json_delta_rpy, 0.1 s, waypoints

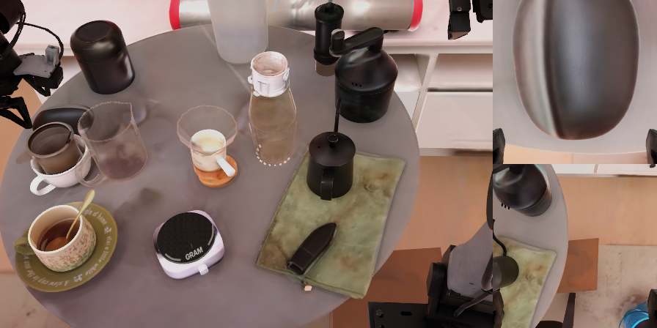R 276 -437 304, 46 3 -89, 3 -100 -2, 98. L 403 333 59, -7 -17 -98, -100 -1 7, 97. Camera -254 -202 684, 63 12 -77, 8 -99 -9

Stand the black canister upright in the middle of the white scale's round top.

{"right": {"position": {"x": 0.1, "y": 0.0, "z": 0.1}}, "left": {"position": {"x": 18.0, "y": -8.5, "z": 45.7}, "rotation": {"roll": -9.9, "pitch": -4.8, "yaw": 9.3}, "grip": 1.00}}
